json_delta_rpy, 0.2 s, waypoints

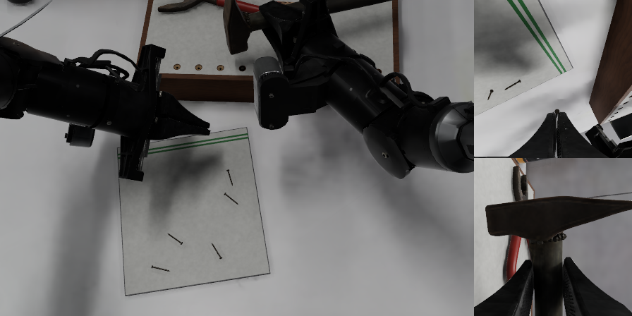R 466 45 120, 76 62 -20, 27 -1 96, 21. L 355 131 72, 15 -71 -69, 93 -13 34, 0. Camera 3 3 707, 44 11 -89, 7 -99 -9

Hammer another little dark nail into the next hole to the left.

{"right": {"position": {"x": 0.8, "y": -0.5, "z": -1.4}, "rotation": {"roll": -0.3, "pitch": 0.0, "yaw": -0.1}, "grip": 0.00}, "left": {"position": {"x": 4.0, "y": 2.1, "z": 4.6}, "rotation": {"roll": 3.9, "pitch": -9.7, "yaw": -9.3}}}
